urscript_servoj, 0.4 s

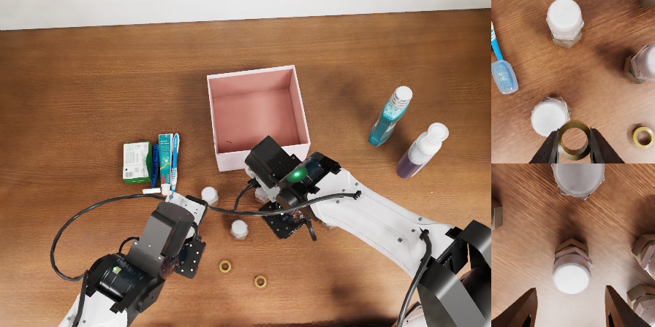R joints 40 96 63 -53 0 5, 235 -54 72, 4 3 -100, 58 -81 0, 44. L joints -33 54 28 -34 -4 -7, 201 134 86, 45 -20 -87, -41 -91 0, 20. Camera 18 17 894, 37 0 -93, -4 -100 -2
servoj([0.6934, 1.6703, 1.0931, -0.9172, 0.0067, 0.0821]) # right
rq_move(138) # right
servoj([-0.5700, 0.9388, 0.4869, -0.6006, -0.0751, -0.1194]) # left
rq_move(202) # left

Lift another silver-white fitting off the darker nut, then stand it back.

servoj([0.6968, 1.7062, 1.0925, -0.8996, 0.0053, 0.0854]) # right
rq_move(136) # right
rq_move(231) # left
